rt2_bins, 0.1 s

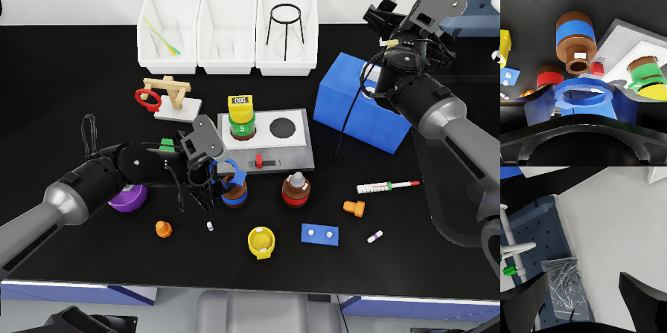R 530 -250 281, 91 -34 -25, 40 87 29, 86. L 290 98 128, 37 -50 -78, 87 48 11, 64. Camera -9 4 697, 48 6 -87, 4 -100 -4

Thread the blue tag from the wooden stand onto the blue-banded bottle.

0 128 128 128 128 128 128 0 128 126 123 127 131 130 187
